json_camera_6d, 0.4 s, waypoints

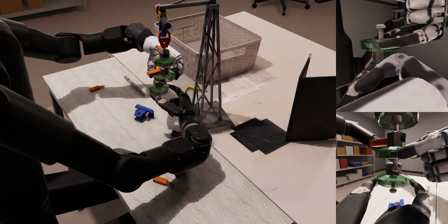R -26 -61 1044, -86 -45 24, 47 -51 72, 61, tips 6 82 173, 7 160 179, -12 101 122, -23 102 121, -37 101 123. L -12 -102 1016, -25 57 -78, 97 13 -21, 61, tips 29 95 164, 30 176 168, 30 111 106, 50 114 101, 65 118 97. Camera 683, -1 -82 -58
{"right": {"position": [-0.026, -0.061, 1.044], "rotation": [0.205, -0.734, -0.648, 0.466, -0.508, 0.724], "gripper": 0.061, "thumb": [0.006, 0.082, 0.173], "index": [0.007, 0.160, 0.179], "middle": [-0.012, 0.101, 0.122], "ring": [-0.023, 0.102, 0.121], "little": [-0.037, 0.101, 0.123]}, "left": {"position": [-0.012, -0.102, 1.016], "rotation": [0.016, 0.812, 0.584, 0.968, 0.135, -0.213], "gripper": 0.061, "thumb": [0.029, 0.095, 0.164], "index": [0.030, 0.176, 0.168], "middle": [0.030, 0.111, 0.106], "ring": [0.050, 0.114, 0.101], "little": [0.065, 0.118, 0.097]}}

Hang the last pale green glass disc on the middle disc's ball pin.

{"right": {"position": [-0.012, -0.062, 1.040], "rotation": [0.208, -0.730, -0.651, 0.474, -0.507, 0.720], "gripper": 0.045, "thumb": [0.006, 0.081, 0.173], "index": [0.007, 0.160, 0.179], "middle": [-0.012, 0.101, 0.122], "ring": [-0.023, 0.102, 0.121], "little": [-0.037, 0.101, 0.123]}, "left": {"position": [-0.011, -0.103, 1.017], "rotation": [0.017, 0.810, 0.586, 0.969, 0.131, -0.209], "gripper": 0.045, "thumb": [0.029, 0.095, 0.164], "index": [0.030, 0.176, 0.168], "middle": [0.030, 0.111, 0.106], "ring": [0.050, 0.114, 0.101], "little": [0.065, 0.118, 0.097]}}
